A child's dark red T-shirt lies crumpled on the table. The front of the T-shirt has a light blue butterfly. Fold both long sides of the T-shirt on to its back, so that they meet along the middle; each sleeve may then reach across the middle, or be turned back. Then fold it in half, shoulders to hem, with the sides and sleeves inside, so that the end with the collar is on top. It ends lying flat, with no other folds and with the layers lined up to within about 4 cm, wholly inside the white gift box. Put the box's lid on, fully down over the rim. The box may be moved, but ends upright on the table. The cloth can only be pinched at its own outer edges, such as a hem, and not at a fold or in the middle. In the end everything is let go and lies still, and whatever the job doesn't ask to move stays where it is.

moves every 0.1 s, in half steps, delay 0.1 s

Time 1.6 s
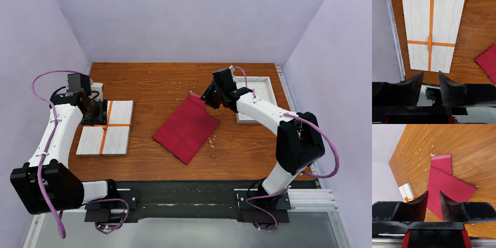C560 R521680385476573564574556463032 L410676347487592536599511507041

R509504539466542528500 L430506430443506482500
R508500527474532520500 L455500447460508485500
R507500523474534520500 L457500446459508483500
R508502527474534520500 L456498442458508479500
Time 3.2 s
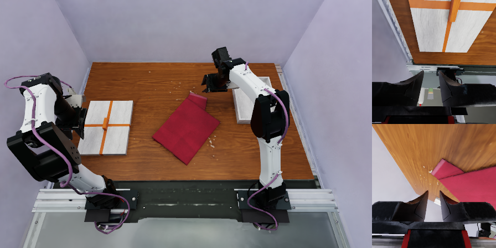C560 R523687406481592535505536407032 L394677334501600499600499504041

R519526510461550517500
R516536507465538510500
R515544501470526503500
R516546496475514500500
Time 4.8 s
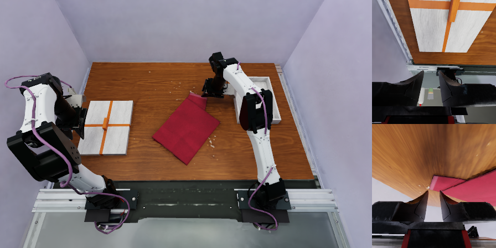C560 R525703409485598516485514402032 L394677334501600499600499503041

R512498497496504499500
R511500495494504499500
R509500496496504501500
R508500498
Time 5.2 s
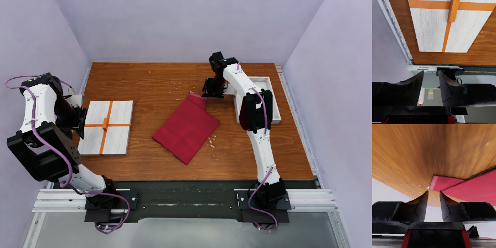C560 R525703409485598515484513402032 L394677334501600499600499503041

R505502497
R501502496
R499502494
R499502494
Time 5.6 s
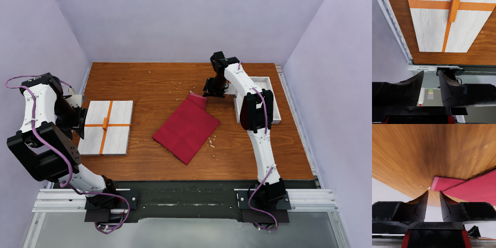C560 R526703409485598515483513402032 L394677334501600499600499503041

R499502494
R499498496
R498494500
R497490503
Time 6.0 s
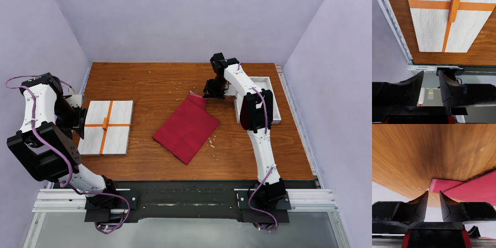C560 R527704408486598513483510402032 L394677334501600499600499503041

R497488505
R497488505
R497490505
R497490505
R497490505
R499490504
R499490504
R499490504
R499490504
R499490504
R499498506
R500504508
R500514510
R501522512
R502524510
R502530508
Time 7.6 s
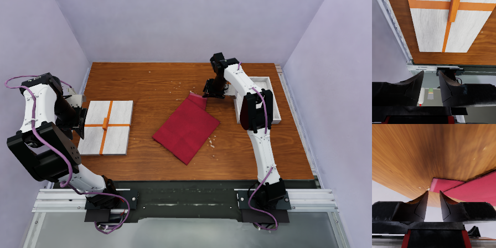C560 R526704409485598515482512402032 L394677334501600499600499503041

R505538503
R504542499
R505548497493500497500
R507552494493500497500
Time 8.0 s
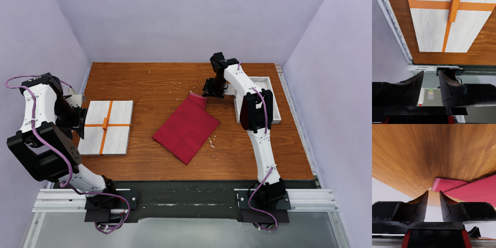C560 R526704410484597517482514403032 L394677334501600499600499503041

R507554494493500497500
R506554492493500497500
R508552490491500498500
R508548490491500498500
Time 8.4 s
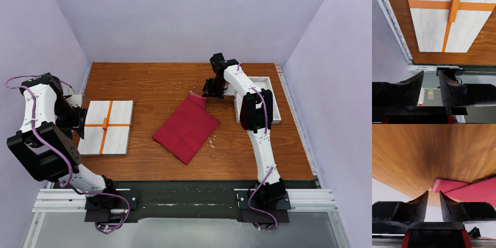C560 R526705411484597517482515403032 L394677334501600499600499503041

R506544492493500497500
R506544492493500497500
R508544492493500497500
R508540492491500498500
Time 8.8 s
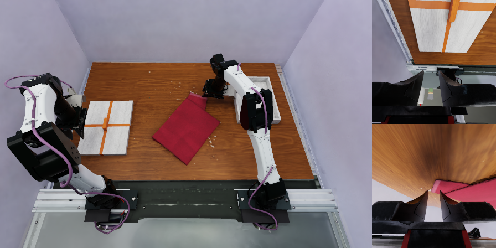C560 R526707410484597517482514403032 L394677334501600499600499503041

R507532494493500497500
R505524497
R504514499
hold
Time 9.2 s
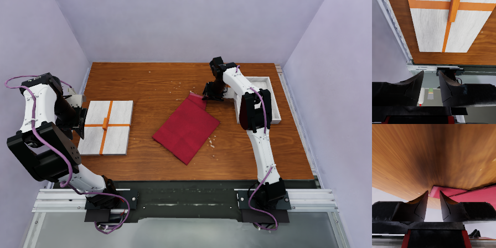C560 R526711410485598514482511402032 L394677334501600499600499503041

hold
hold
hold
hold
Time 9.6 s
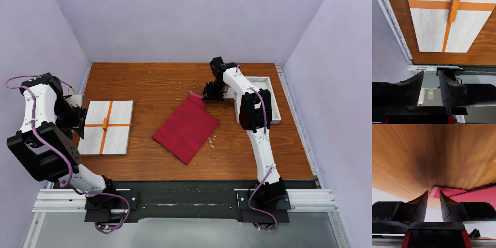C560 R526711410484598514483511402032 L394677334501600499600499503041

hold
R502504500500500498469
R502506500500500500469
R502504500500500500480
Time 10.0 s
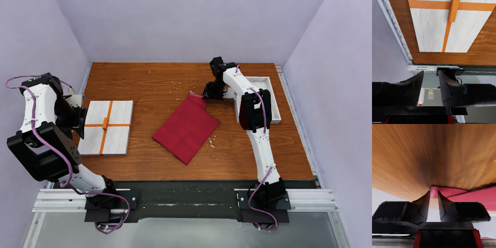C560 R526711410484598515482512402013 L394677334501600499600499503041

R501506494498500499489
R501504494500500498489
R501504494500500498489
R501504494
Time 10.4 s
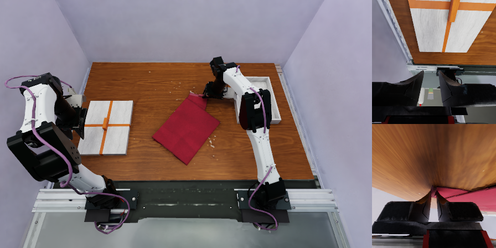C560 R526711410484598514483512402013 L394677334501600499600499503041

R501504494
R501504494
R501502494
R501502494
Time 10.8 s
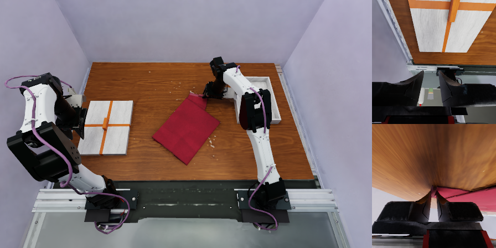C560 R526711410484598515483512402013 L394677334501600499600499503041

R497486488504496501490
R494470483509492502490
R485436471520484506490
R477402462528476508490
R467366454538468512490
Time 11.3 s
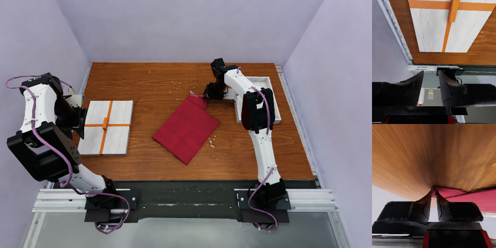C560 R527711407484597517485514402013 L394677334501600499600499503041

R456330469551464517490
R451348493547470518490
R445348492549468517490
R445356484550466519490
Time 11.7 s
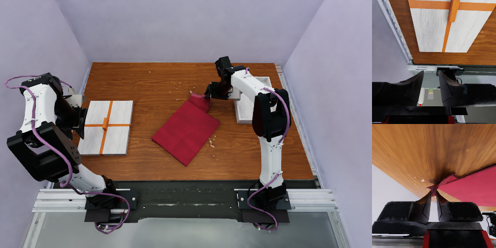C560 R526695401478594528496527404013 L394677334501600499600499503041

R449354465549462517490
R446330461554460520490
R449348483548468520490
R448346479550466521490
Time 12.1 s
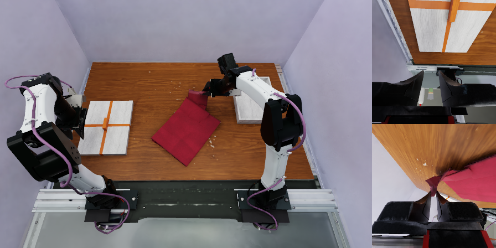C560 R522678395467585540508545411013 L394677334501600499600499503041

R450354470548464520490
R446352455550460519490
R453366464545468516490
R448354461550466519490
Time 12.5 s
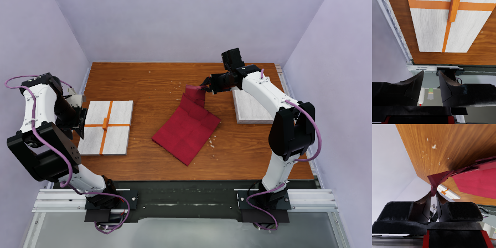C560 R518665391457577547517558420013 L394677334501600499600499503041

R446354453552466519490
R441352440556462520490
R449372450547470518490
R447362447552468521490
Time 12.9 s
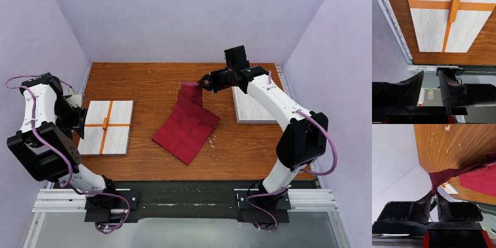C560 R513652384447567552523571433013 L394677334501600499600499503041

R446358443554468520490
R441354430558464521490
R450370442550468519490
R449360440554468520490
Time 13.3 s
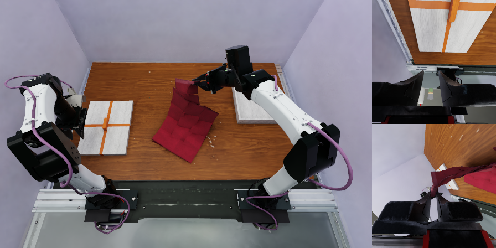C560 R508642378439557555526580446013 L394677334501600499600499503041

R451358437556468522490
R446350424560464521490
R451368431552468521490
R455358428554468522490
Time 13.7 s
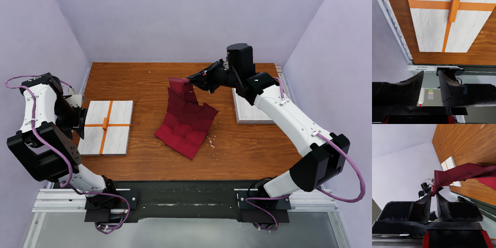C560 R501629369429543555528590466013 L394677334501600499600499503041

R456354426557468524490
R463374439548472520490
R459358427554468522490
R459344421559466523490
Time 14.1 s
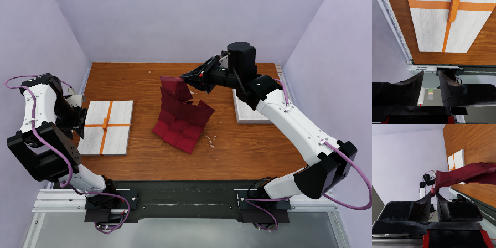C560 R497621363422535553528594479013 L394677334501600499600499503041

R466352432552472523490
R476362442547478524490
R479352435551476525490
R471338420557472526490
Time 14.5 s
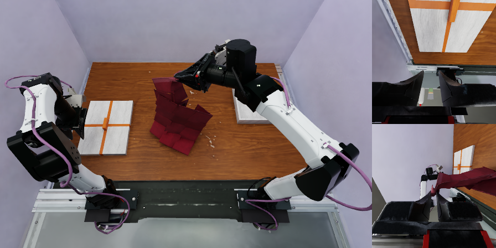C560 R492614358417527548527596492013 L394677334501600499600499503041

R472346424553472525490
R481364437547478524490
R483362434549476526490
R475352420553472527490
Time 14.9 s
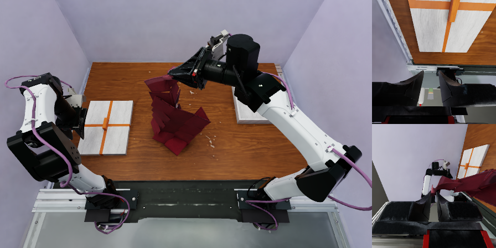C560 R488605352412518543523597507013 L394677334501600499600499503041

R478354423551474525490
R473344410558468528490
R471354408557468526490
R468366399544464529490
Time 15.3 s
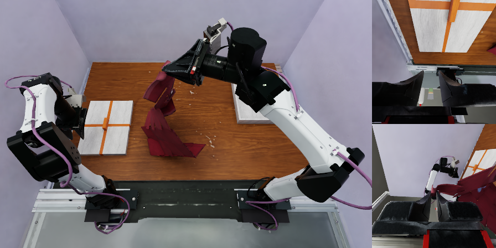C560 R484591344407506535516595525013 L394677334501600499600499503041

R469374390528460531490
R484400411516468527490
R490410414504470528490
R495418417496472528490
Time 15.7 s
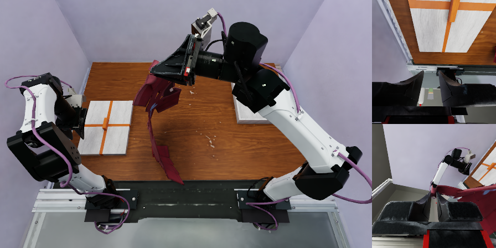C560 R479584334403500523507595531013 L394677334501600499600499503041

R494418413492470528490
R499424424498476527490
R505426431498478527490
R506430437500480525490
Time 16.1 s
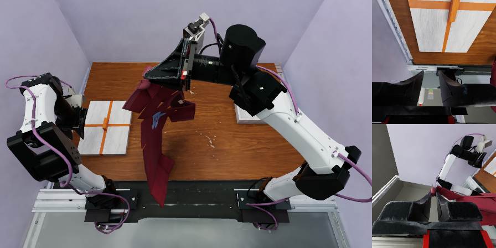C560 R476581327401496514500597523013 L394677334501600499600499503041

R508434437500480525490
R508438439501482522490
R509442442501484522490
R512442444503484522490
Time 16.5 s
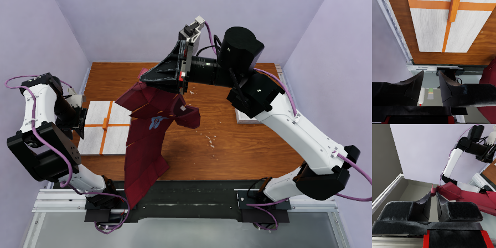C560 R475579323401494509496598518013 L394677334501600499600499503041

R514442445503484522490
R516438443503484522490
R516438447505486521490
R520440452509490521490
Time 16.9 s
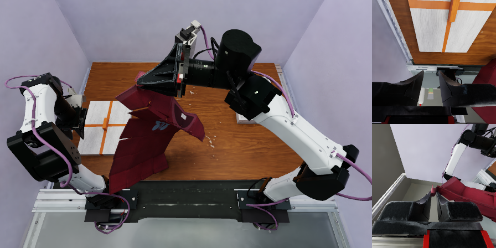C560 R474579321400493506494599513013 L394677334501600499600499503041

R521444458511492520490
R522444462511492520490
R522444462511492520490
R524442460513492520490
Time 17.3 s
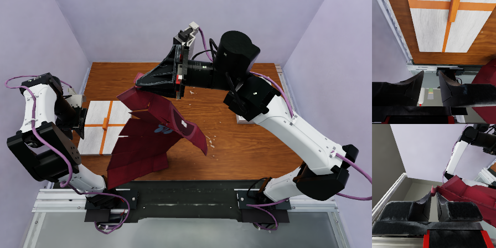C560 R473578320400492505493599512012 L394677334501600499600499503041

R522444462512494518490
R518456471511494514490
R511472485507498511490
R500490500
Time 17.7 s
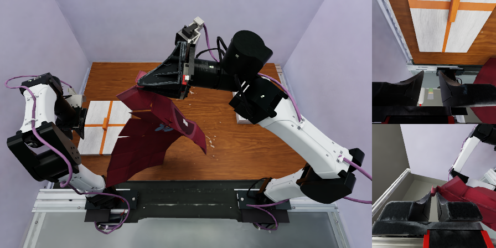C560 R476572314401485501485598516012 L394677334501600499600499503041

R496502507
R494508508
R494512508
R492512508
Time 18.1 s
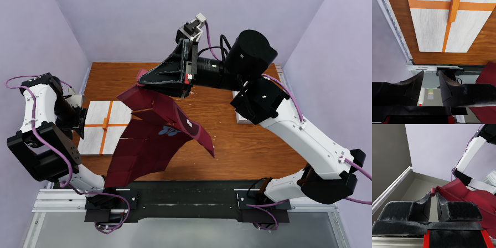C560 R477570314402482500482597518012 L394677334501600499600499503041

R492512508
R494512508
R494510508
R494510508
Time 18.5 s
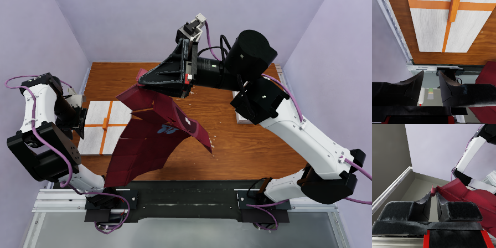C560 R477570314402482500483597518012 L394677334501600499600499503041

R494508508
R495508505
R495506505
R499504502
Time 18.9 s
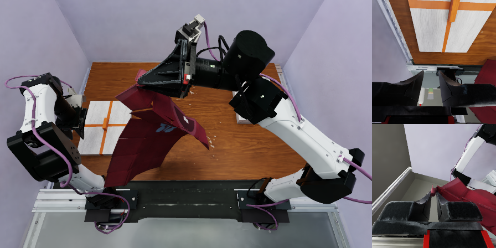C560 R476571314401483501483597517012 L394677334501600499600499503041

hold
hold
hold
hold
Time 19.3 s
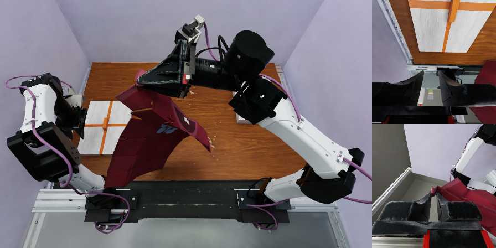C560 R476571315401483501484597517012 L394677334501600499600499503041

hold
hold
hold
hold
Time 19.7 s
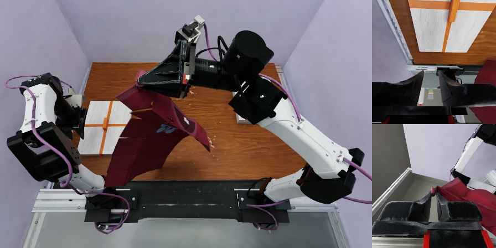C560 R476571315401484501484597517012 L394677334501600499600499503041

hold
hold
hold
hold
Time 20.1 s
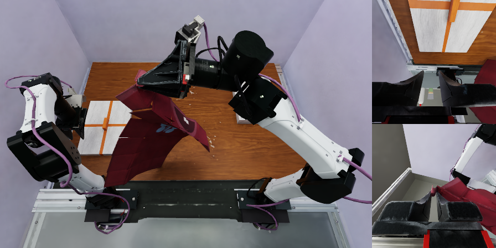C560 R476571315401484501484597516012 L394677334501600499600499503041

hold
hold
hold
hold
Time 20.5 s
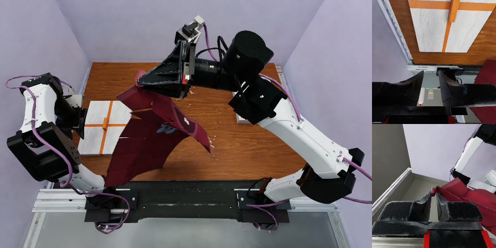C560 R476571315401484501484597516012 L394677334501600499600499503041

hold
hold
hold
hold
hold
